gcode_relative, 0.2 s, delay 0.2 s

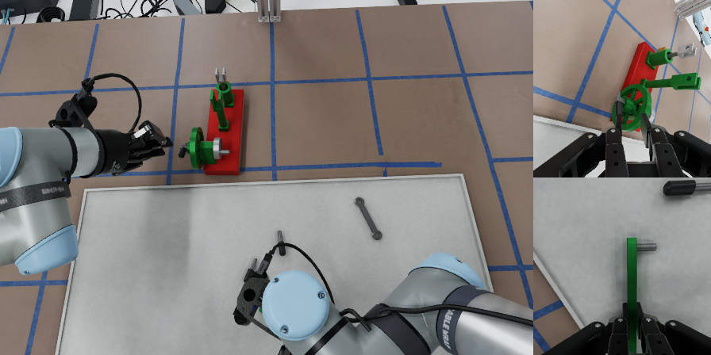R 208 -41 29, -4 -7 -100, 90 -44 0, 11. L 542 215 138, 47 -45 -76, 31 -73 62, 26. Camera 176 -4 792, 41 2 -91, -2 -100 -4

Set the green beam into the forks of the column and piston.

T1 G91 G1 X0.6 Y0.0 Z20.5 A0.0 B0.0 C0.0 S0.0
T2 G91 G1 X0.0 Y0.0 Z0.0 A0.0 B0.0 C0.0 S25.3
